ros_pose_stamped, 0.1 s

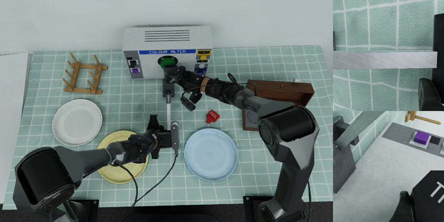R 442 -7 118, 49 80 -34, -4 41 91, 50. L 263 32 33, 48 -23 -85, -87 -1 -49, 18. Camera 3 -5 858, 38 2 -92, 0 -100 -2
right_pose: {position: {x: 0.4421, y: -0.0071, z: 0.1177}, orientation: {x: 0.121, y: 0.809, z: 0.529, w: 0.227}}
right_gripper: {position: 0.0498}
left_pose: {position: {x: 0.2631, y: 0.0320, z: 0.0330}, orientation: {x: -0.661, y: 0.698, z: -0.257, w: 0.098}}
left_gripper: {position: 0.0178}

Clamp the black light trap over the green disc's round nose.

right_pose: {position: {x: 0.4422, y: -0.0070, z: 0.1202}, orientation: {x: 0.120, y: 0.807, z: 0.531, w: 0.229}}
right_gripper: {position: 0.0082}
left_pose: {position: {x: 0.2612, y: 0.0311, z: 0.0313}, orientation: {x: -0.663, y: 0.698, z: -0.255, w: 0.094}}
left_gripper: {position: 0.0000}
